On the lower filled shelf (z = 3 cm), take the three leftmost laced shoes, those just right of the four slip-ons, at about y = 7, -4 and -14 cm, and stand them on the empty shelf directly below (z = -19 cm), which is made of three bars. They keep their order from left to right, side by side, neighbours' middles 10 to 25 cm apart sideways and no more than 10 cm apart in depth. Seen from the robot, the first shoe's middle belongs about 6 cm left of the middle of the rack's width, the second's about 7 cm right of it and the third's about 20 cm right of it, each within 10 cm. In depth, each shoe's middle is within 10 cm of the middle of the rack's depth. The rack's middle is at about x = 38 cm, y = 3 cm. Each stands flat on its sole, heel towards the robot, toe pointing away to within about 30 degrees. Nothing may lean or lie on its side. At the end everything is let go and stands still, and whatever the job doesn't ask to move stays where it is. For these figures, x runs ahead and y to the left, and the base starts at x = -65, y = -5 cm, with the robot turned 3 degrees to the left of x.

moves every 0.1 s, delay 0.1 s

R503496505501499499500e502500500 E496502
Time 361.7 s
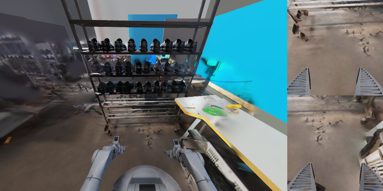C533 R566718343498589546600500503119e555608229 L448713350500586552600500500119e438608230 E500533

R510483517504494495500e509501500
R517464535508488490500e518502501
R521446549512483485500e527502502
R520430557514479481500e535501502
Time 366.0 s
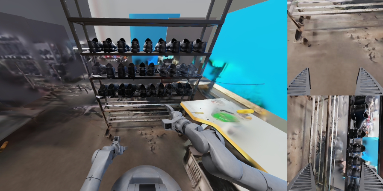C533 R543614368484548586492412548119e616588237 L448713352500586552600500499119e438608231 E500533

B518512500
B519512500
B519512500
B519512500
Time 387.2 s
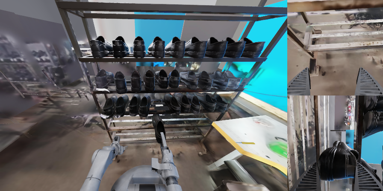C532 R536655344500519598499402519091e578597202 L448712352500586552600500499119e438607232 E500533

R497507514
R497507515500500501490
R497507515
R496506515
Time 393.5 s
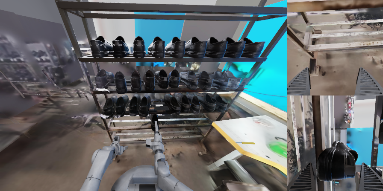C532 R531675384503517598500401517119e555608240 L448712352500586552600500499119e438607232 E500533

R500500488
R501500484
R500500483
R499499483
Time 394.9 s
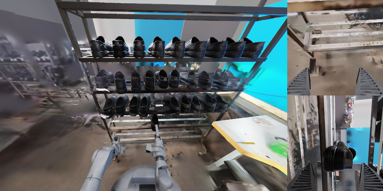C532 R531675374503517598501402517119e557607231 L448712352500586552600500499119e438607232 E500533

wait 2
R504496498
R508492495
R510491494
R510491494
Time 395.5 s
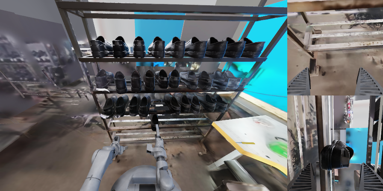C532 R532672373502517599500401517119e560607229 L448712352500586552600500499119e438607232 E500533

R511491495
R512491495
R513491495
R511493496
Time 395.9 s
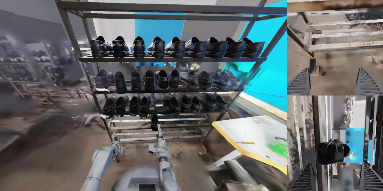C532 R535668370502517599501401517119e565606224 L448712352500586552600500499119e438607232 E500533

R511493497498500500500
R512491498
R513488498498500499500
R512489497
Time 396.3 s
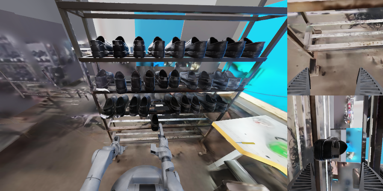C532 R538664369502519598500402519119e570605221 L448712352500586552600500499119e438607232 E500533

R512489498498500500500
R512490498
R512488498498500500500
R510491498
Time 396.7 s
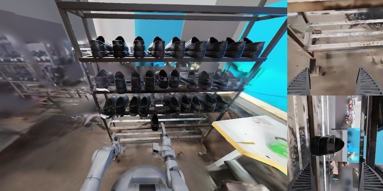C532 R542660367501521598500402521119e576604218 L448712352500586552600500499119e438607232 E500533

R511490499499499499500
R511490499
R511488499498500500500
R511488498
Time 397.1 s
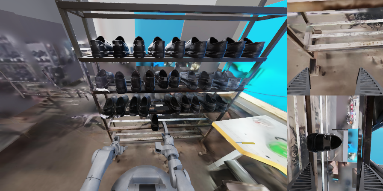C532 R545656366500523597500403523119e582602216 L448712352500586552600500499119e438607232 E500533

R512487499498500500500
R511489499
R511487499498499499500
R509491499
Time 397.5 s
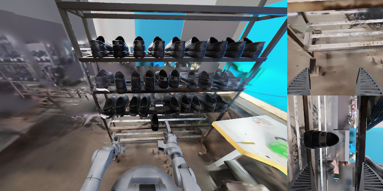C532 R548651365499526597500403526119e587600214 L448712352500586552600500499119e438607232 E500533

R509490499499500500500
R510489499498500500500
R511488499497499500500
R511488499
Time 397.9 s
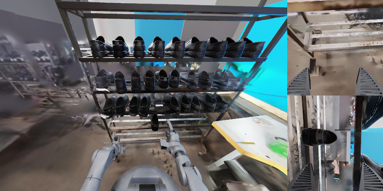C532 R551646365498528596499404528119e592597213 L448712352500586552600500499119e438607232 E500533

R510490498498499500500
R510491498497500500500
R510490498497500500500
R508491499
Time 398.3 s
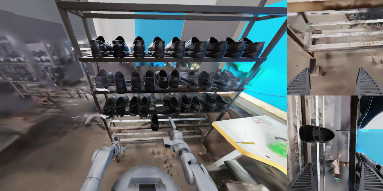C532 R554641364497531595498405531119e598594213 L448712352500586552600500499119e438607232 E500533

R508493499497499500500
R509492499496499500500
R509489499497499500500
R509490498497499501500
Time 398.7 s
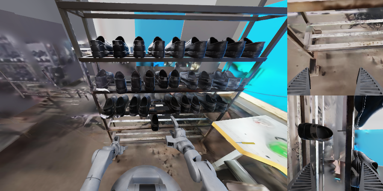C532 R557637364496534594497406534119e603590213 L448712352500586552600500499119e438607232 E500533

R509490498497499501500
R508490498497499500500
R507490498497499500500
R506493498
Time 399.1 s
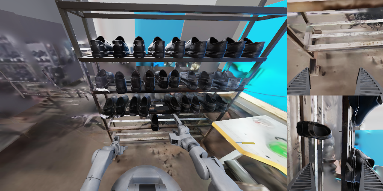C532 R561631363495537593497407537119e610586213 L448712352500586552600500499119e438607232 E500533

R506493498497499500500
R508492498496499500500
R508489498497499500500
R508491497
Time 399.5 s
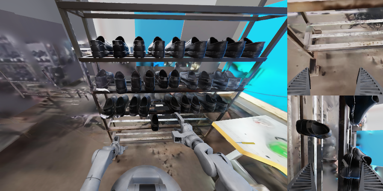C532 R564628363494539592496408539119e614582214 L448712352500586552600500499119e438607232 E500533

R508491497497499500500
R507492497496499500500
R505492496497499500500
R504494497497499501500
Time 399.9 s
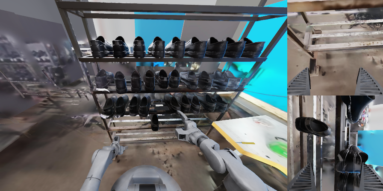C532 R568622363494542591496409542119e618577214 L448712352500586552600500499119e438607232 E500533

R504494496497498501500
R504492496497498500500
R504494495496499500500
R504493496496499501500
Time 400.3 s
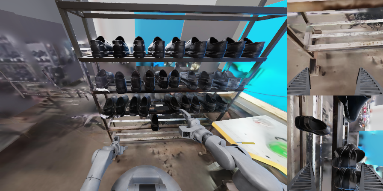C532 R571618362493544589495410544119e621572213 L448712352500586552600500499119e438607232 E500533

R505492497497498501500
R505493496497498500500
R505494494496499500500
R503494496497499501500
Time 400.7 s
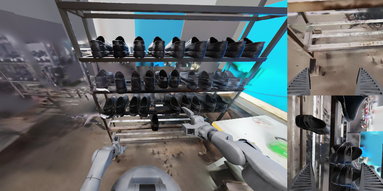C532 R574613362491547588494412547119e622569211 L448712352500586552600500499119e438607232 E500533

R500498497
R499502498
R499501499
hold
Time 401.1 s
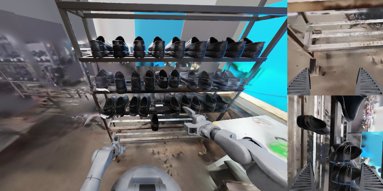C532 R575612361491548587494412548119e622568210 L448712352500586552600500499119e438607232 E500533

hold
hold
hold
hold
R499502506502500500500
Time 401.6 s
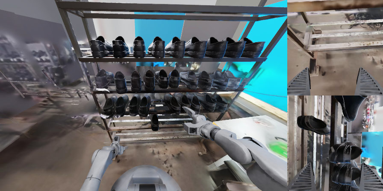C532 R575612361490549587495413548119e622568210 L448712352500586552600500499119e438607232 E500533

R498504511504500501500
R500504515505500500500
R500503516506500500500
R499502517506500500500
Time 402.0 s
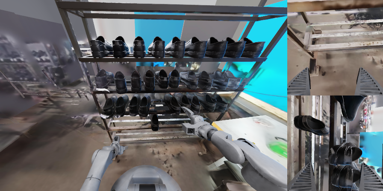C532 R574615364490545589496411545119e621570212 L448712352500586552600500499119e438607232 E500533

R500500514505500500500
R501498515505500499500
R500501515506501500500
R500500516506501500500
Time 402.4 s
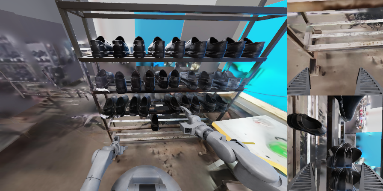C532 R573617369489539591497408539119e620574215 L448712352500586552600500499119e438607232 E500533

R502499516506501500500
R501499514506500499500
R500500512505500499500
R500500510504500500500
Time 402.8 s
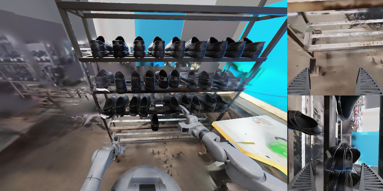C532 R572618374490533594497406533119e618578217 L448712352500586552600500499119e438607232 E500533

R500499510503500500500
R500500508503500500500
R500499508504500500500
R499501507503500500500
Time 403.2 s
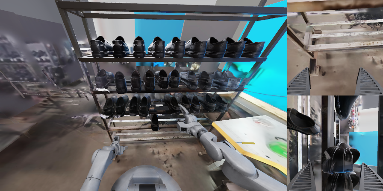C532 R572619377489530595498405530119e617581219 L448712352500586552600500499119e438607232 E500533

R499500507
R500499507503500499500
R500499506503500499500
R500500505
